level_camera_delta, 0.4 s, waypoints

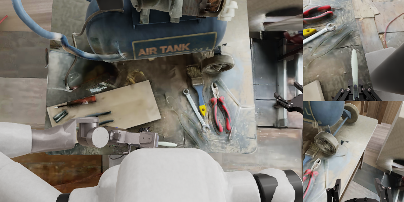R 445 940 204, -38 56 73, 89 0 46, 70. L 11 1050 41, 70 70 -8, -12 0 -99, 10. Camera 1100, 0 98 18, 100 0 0

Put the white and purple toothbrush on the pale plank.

L341499515500470500490
